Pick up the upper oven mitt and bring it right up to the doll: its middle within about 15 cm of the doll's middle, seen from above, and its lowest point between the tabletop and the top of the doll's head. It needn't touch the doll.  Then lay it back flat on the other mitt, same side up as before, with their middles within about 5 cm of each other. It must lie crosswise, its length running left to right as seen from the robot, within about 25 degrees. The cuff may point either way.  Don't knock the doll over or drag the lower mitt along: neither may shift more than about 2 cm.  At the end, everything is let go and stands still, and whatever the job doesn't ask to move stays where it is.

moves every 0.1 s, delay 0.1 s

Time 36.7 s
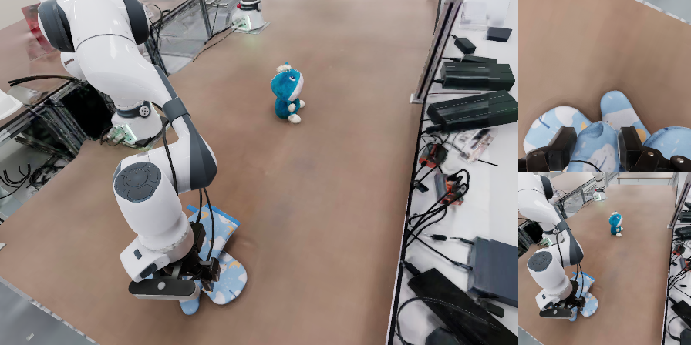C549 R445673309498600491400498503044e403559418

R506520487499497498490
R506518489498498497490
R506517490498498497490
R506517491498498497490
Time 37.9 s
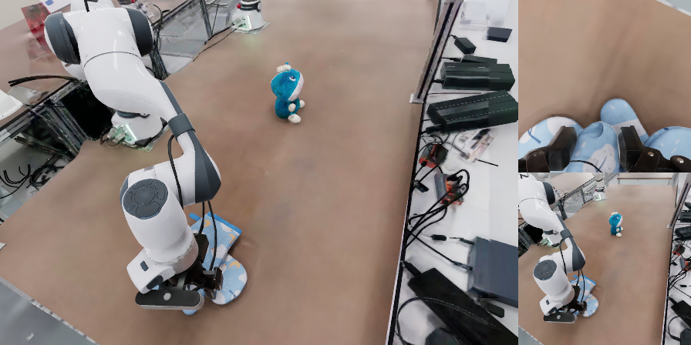C549 R445680307498600491400498503044e404565415

R504508494
R502506495
R501504497
R501501499
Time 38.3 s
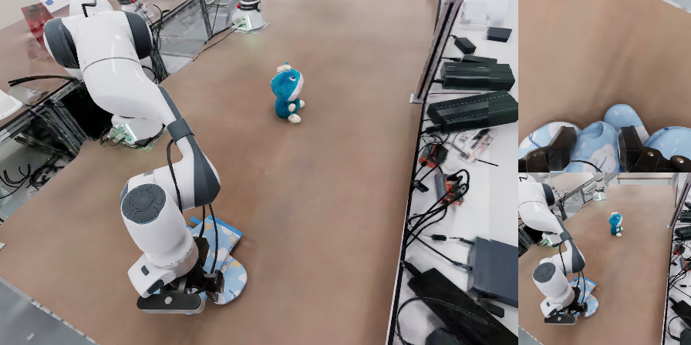C549 R446682305501600490400501501044e403566414

hold
hold
hold
hold
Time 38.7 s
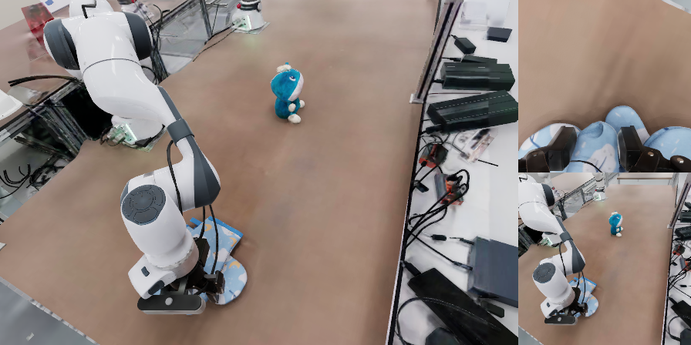C549 R446682305501600490400501501044e403566414

hold
R500500501500500501514
R500500500500500501514
R500500500500500501514
R500500499500500501511
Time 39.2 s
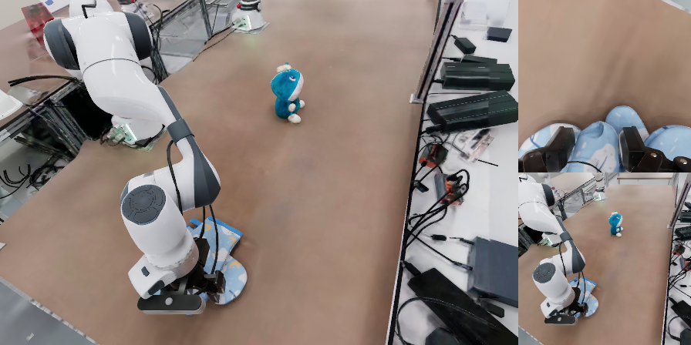C549 R447682305501600490400501501054e403566414

R499491497
R499483495
R498469497
R495457502
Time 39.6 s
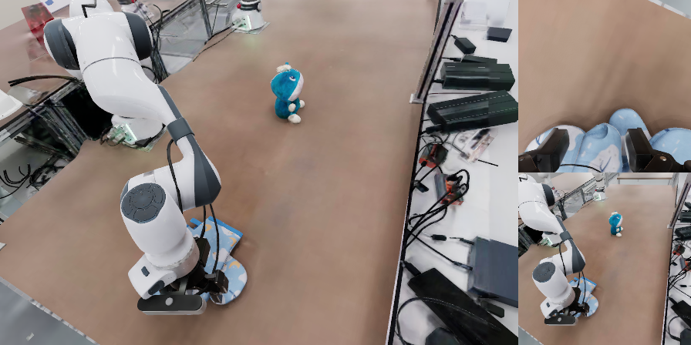C549 R448679303502599489400502501058e403565414

R493444511
R491434520502501502500
R490432528502500503500
R488435535502501503500
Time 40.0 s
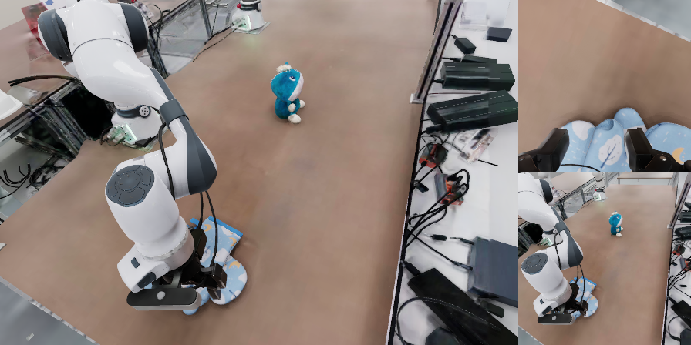C549 R450663303504599488400504500058e402560417

R486456532502501504500
R484476527503501504500
R482492521503502505500
R482500516502502505500
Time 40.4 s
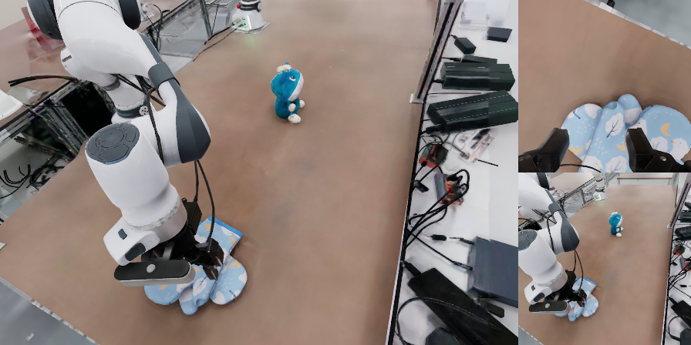C549 R451652307505599488400505500058e400552422

R483502513502502505500
R485499512501502505500
R489496510501502503500
R493495508
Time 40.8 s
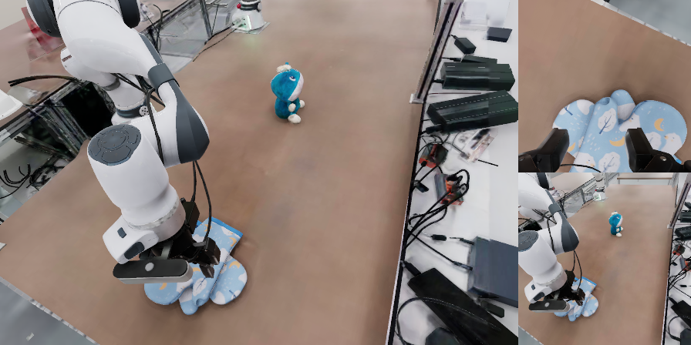C549 R447653309501599489400501501058e400551423

R496495506
R498497503
hold
R501502499
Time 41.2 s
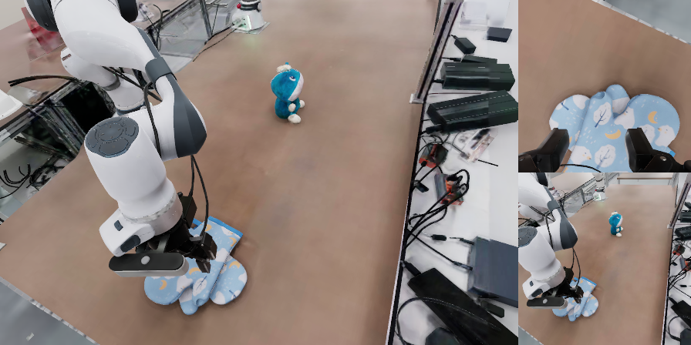C549 R446652311500599490400501502058e399549424

R501503498
R502502497
R502502497
R502501497
R502501497
R502501497
R502501496
R502501496
R502501496
R502501496
R502501497
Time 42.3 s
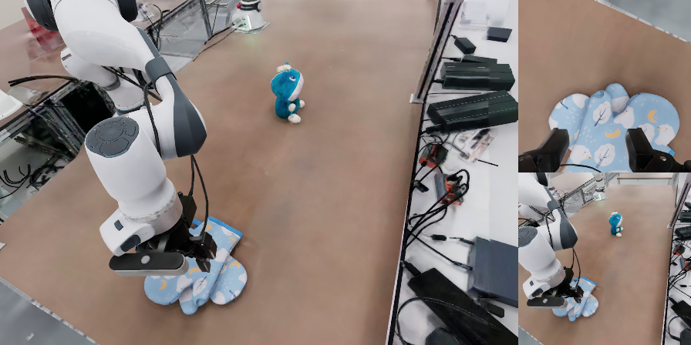C549 R446652311500600490400500502058e399549424

R501501497
hold
hold
hold
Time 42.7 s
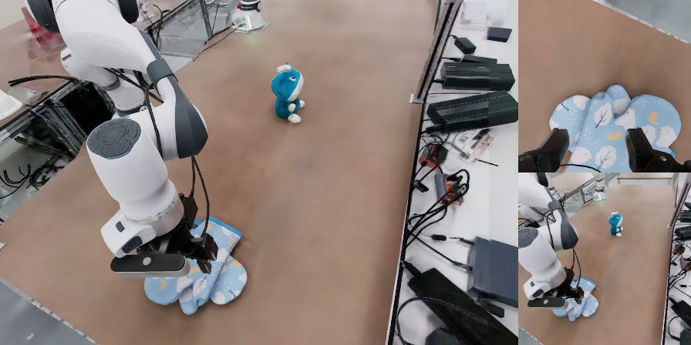C549 R447652311500599490400500501058e400549424

hold
hold
hold
hold
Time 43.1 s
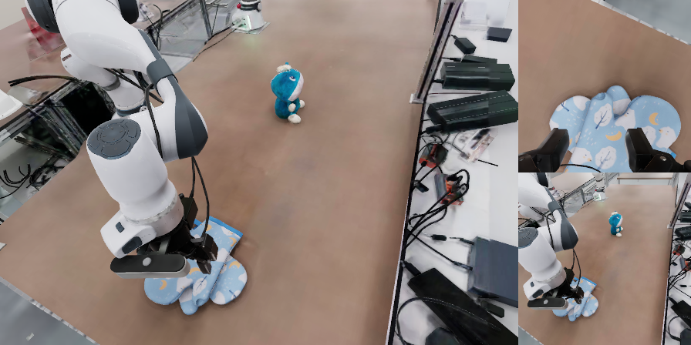C549 R446652311500599490400500501058e400549423

hold
hold
hold
hold
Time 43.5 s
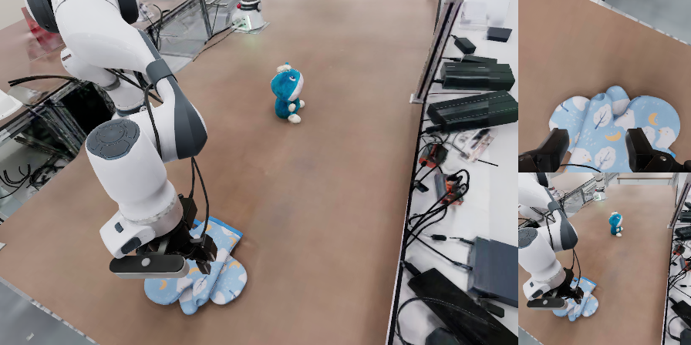C549 R446652310500599490400500502058e400549423

hold
hold
hold
hold
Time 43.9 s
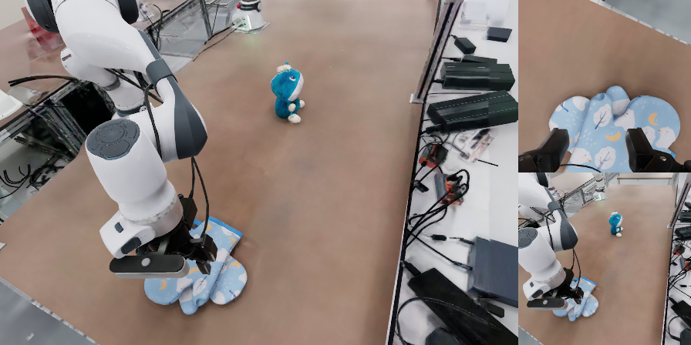C549 R446652310500599490400500502058e400549423

done
